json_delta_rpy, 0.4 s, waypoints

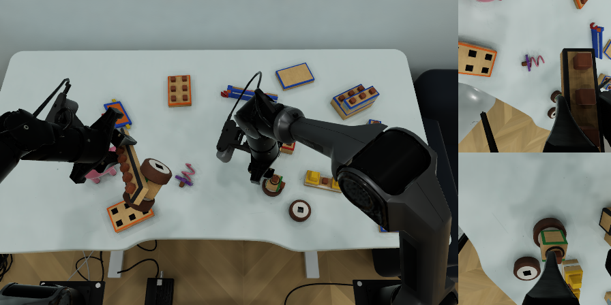R 301 -92 97, -2 -22 -98, 94 -33 5, 52. L 273 199 246, 33 -40 -85, 67 -54 51, 31. Camera -3 6 854, 40 -1 -92, 0 -100 1

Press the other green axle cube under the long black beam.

{"right": {"position": {"x": -13.2, "y": -3.0, "z": -15.1}, "rotation": {"roll": -1.7, "pitch": 3.5, "yaw": -0.5}, "grip": 0.53}, "left": {"position": {"x": -0.1, "y": -0.2, "z": -0.1}, "grip": 0.00}}
